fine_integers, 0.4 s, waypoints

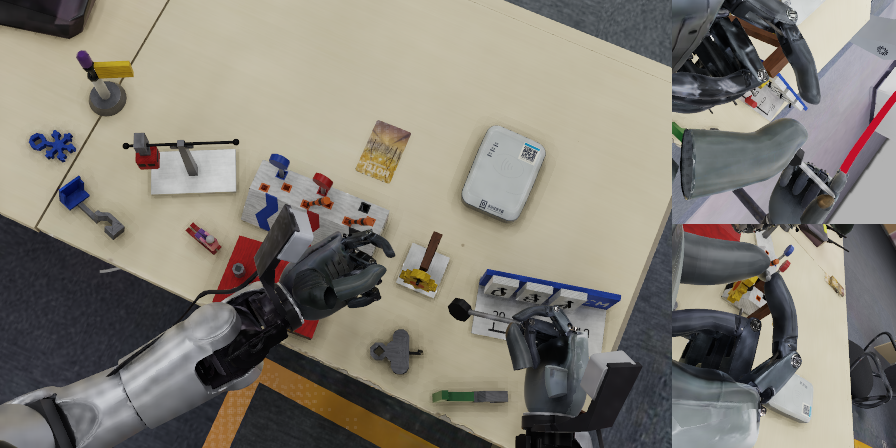R 387 -97 242, -3 97 24, 99 -1 14, 0, tips -22 156 33, -8 154 80, -19 121 31, -40 123 35, -59 115 34. L 380 61 236, 18 -90 41, -91 0 40, 19, tips 45 -121 83, 40 -147 118, 16 -111 61, -1 -116 67, -23 -112 66. Camera 140 -5 1228, 25 13 -96, 47 -88 0
38728,-9660,24242,-9465,-11282,-14144,33,-2231,15619,3317,-812,15382,7969,-1925,12061,3070,-3979,12337,3527,-5894,11545,3439,38025,6074,23593,11050,-5415,11566,1851,4461,-12059,8330,4017,-14701,11815,1616,-11086,6086,-129,-11572,6727,-2256,-11242,6607

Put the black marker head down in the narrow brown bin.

36552,-16319,20300,-13078,-15077,-12138,0,-2241,15619,3318,-816,15405,7979,-1925,12061,3070,-3979,12337,3525,-5894,11545,3439,38037,6099,23614,11051,-5415,11564,2421,4463,-12064,8310,4015,-14669,11805,1617,-11087,6086,-130,-11572,6727,-2256,-11242,6607
